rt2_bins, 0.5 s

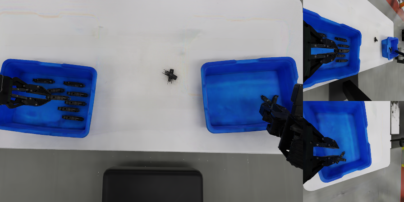R 397 -374 87, 46 -15 -87, -13 -99 10, 25. L 417 349 93, -1 -65 -76, -100 2 0, 13. Camera 300 8 851, 14 0 -99, 2 -100 0

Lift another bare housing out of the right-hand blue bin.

0 128 109 116 123 125 107 196 129 153 112 131 128 136 255
